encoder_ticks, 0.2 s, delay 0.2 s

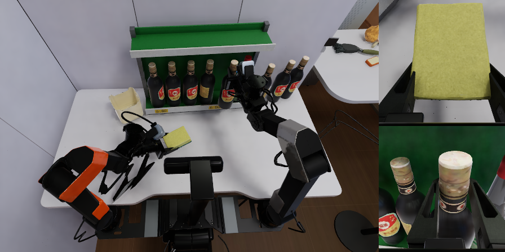R joints 22 103 -67 -34 -12 2, 475 -171 292, 98 17 -4, 17 -99 0, 28. L joints -32 96 -26 -44 -30 13, 266 62 100, 39 -83 -39, -91 -43 0, 64. Camera -131 23 838, 54 -3 -84, -2 -100 2
2293,3225,1290,1662,1916,2069,28,1681,3145,1747,1548,1712,2198,64

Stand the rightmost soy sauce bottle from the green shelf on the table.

2358,3078,1592,1423,2062,2066,0,1679,3143,1743,1551,1713,2199,23
